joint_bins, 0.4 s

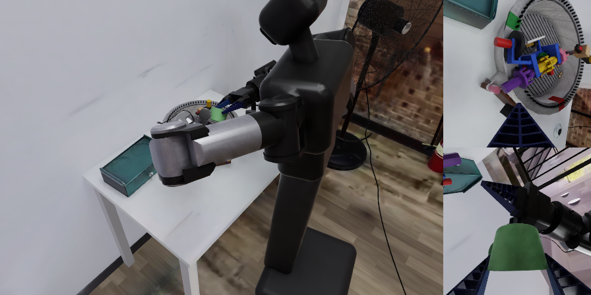R joints 14 -23 7 -139 -84 53 58, 279 -6 294, 42 89 -19, -78 46 43, 66. L joints -80 80 -95 -133 45 27 -17, 335 76 182, 37 -54 -76, 3 -81 59, 0. Camera -151 858 1044, 31 -65 -70, -90 -44 1

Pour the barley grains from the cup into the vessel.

168 141 144 117 171 105 98 61 128 128 128 128 128 128 128 0
